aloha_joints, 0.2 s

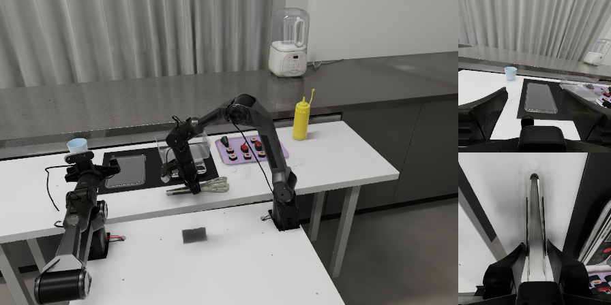R joints 59 112 -73 -8 65 -23, 187 -29 19, 0 -23 -97, 100 -3 1, 37. L joints -1 -1 3 -9 9 0, 185 280 171, 99 -5 -10, -4 -99 12, 99. Camera -830 65 785, 84 -18 -52, -21 -98 0
[-0.019, -0.023, 0.045, -0.153, 0.153, -0.005, 1.00, 1.030, 1.960, -1.275, -0.146, 1.132, -0.406, 0.38]

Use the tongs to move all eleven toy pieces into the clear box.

[-0.019, -0.023, 0.045, -0.153, 0.153, -0.005, 1.00, 1.031, 1.963, -1.275, -0.152, 1.143, -0.397, 0.36]
